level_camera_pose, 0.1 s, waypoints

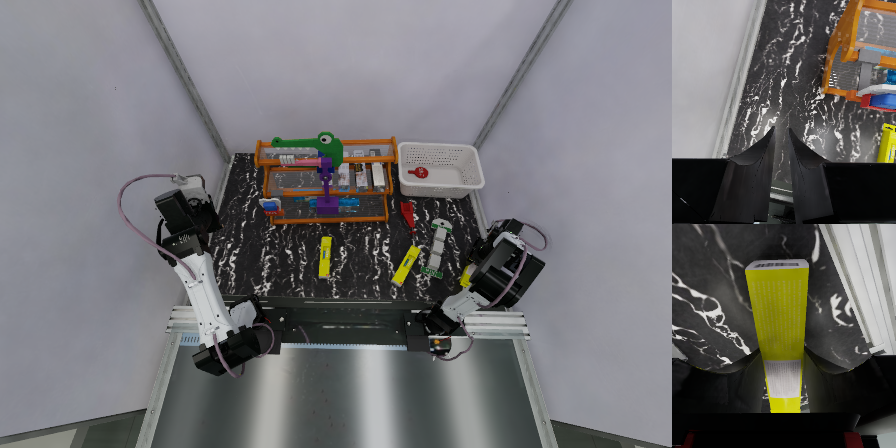R 508 953 351, 12 97 19, 84 0 -54, 37. L -374 678 409, -16 57 81, 98 0 20, 14. Camera 975, -1 87 49, 100 1 0
R627738338512597519584500446037 L407669352484557581598500520014

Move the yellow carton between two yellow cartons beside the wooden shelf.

R613724340507597523597499474027 L407669352485557581598499519014
